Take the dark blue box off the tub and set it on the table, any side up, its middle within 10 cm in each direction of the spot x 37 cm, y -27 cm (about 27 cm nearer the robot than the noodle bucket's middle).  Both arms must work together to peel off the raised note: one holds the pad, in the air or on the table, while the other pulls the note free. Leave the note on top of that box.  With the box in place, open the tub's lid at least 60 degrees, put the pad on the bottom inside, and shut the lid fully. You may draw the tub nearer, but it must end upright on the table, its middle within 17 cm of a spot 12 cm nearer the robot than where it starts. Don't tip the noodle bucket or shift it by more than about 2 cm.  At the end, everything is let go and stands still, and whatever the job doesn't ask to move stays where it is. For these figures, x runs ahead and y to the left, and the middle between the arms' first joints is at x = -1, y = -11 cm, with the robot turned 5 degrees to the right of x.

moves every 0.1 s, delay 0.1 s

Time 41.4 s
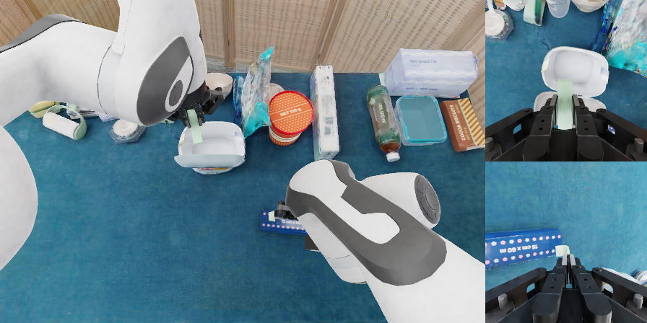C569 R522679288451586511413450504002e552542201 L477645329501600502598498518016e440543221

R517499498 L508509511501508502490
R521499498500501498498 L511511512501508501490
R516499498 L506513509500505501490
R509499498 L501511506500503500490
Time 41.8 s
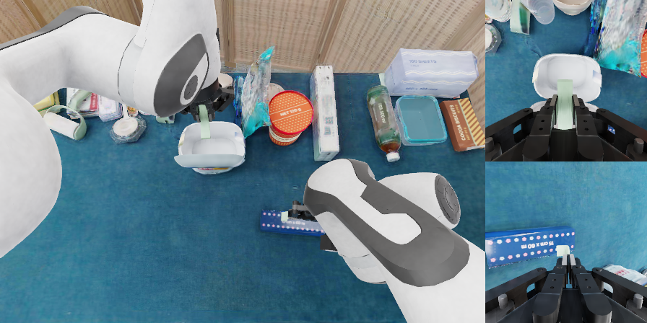C569 R529679288452587512413452505002e553541200 L481649333501600502600499508016e440546227

R509499499500501499498 L500510504500502500490
R509499499 L501509504500502500490
R507499498 L501508503
R506499498 L501507503501502501490
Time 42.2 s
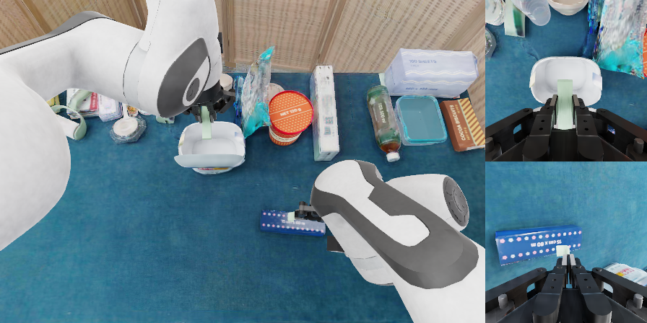C569 R533679288454588512412453506002e553541200 L482652335501600502600499505016e440547230

R507498499 L501508503
R507498499500501500498 L500508503
R503498499 L499506502
L499502502
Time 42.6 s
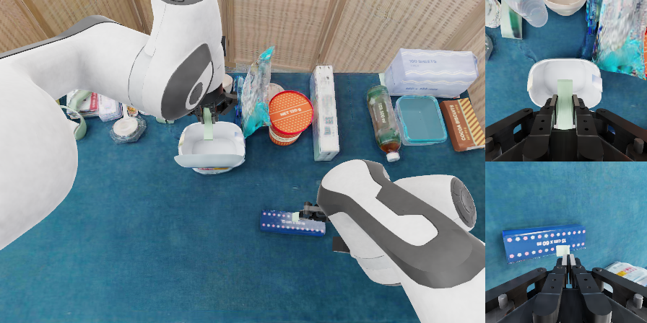C569 R535679288454588512412453506002e553541199 L482655335501600502600499502016e440548231

hold
hold
hold
hold
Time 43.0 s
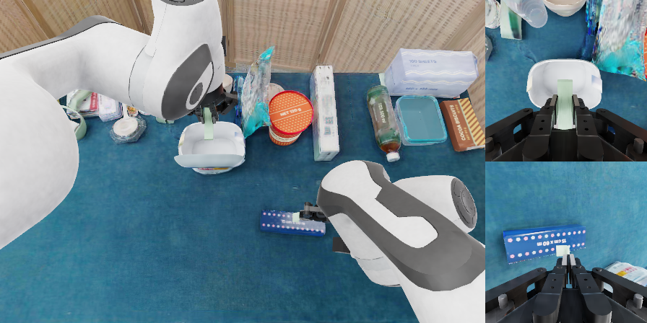C569 R535678288454588512412453507002e553541199 L483655336501600502600499503016e440548232

hold
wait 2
L500514500500501500490
L500527500
L500537500
